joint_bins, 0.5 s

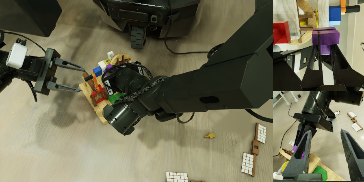R joints 28 89 -45 -38 57 -55, 272 -43 281, -4 100 -8, 92 0 -40, 44. L joints -43 103 -75 20 -22 -70, 181 4 229, -59 -70 -41, 76 -65 0, 13. Camera 516 163 642, -56 -14 -82, -25 97 0

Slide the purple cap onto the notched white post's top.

128 128 128 128 128 128 115 128 127 130 127 128 129 0
